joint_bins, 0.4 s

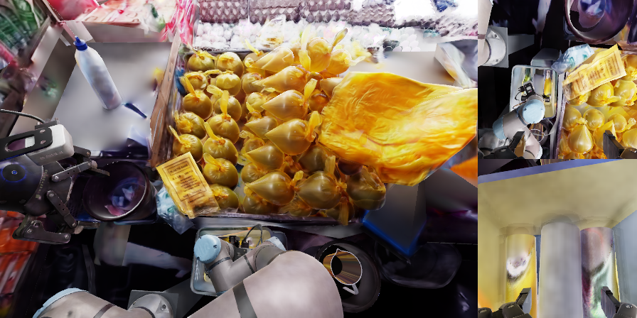R joints 123 -60 145 -160 -99 -54, 189 -19 -134, -11 -26 -96, -99 3 10, 79. L joints 74 -118 99 -77 -108 68, 299 214 436, 2 -34 -94, 100 8 0, 87. Camera 227 -56 821, 38 5 -92, 4 -100 -4

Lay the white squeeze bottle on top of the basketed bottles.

101 66 133 185 157 103 229 128 128 128 128 128 128 255
